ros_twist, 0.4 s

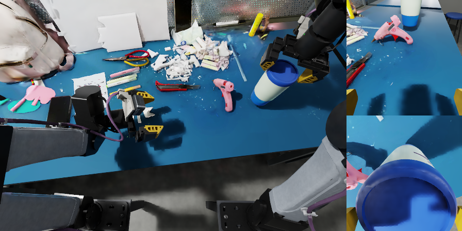R 370 -309 183, 3 5 -100, -39 -92 -5, 89. L 279 59 105, 30 -92 -24, -95 -32 1, 93. Camera 52 -5 572, 42 1 -91, 1 -100 -1

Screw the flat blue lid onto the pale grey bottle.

right_twist: {linear: {x: 0.050, y: -0.010, z: -0.065}, angular: {x: -0.01, y: -0.03, z: -0.08}}
right_gripper: {position: 0.049}
left_twist: {linear: {x: -0.001, y: -0.001, z: 0.000}, angular: {x: -0.01, y: 0.00, z: 0.00}}
left_gripper: {position: 0.093}
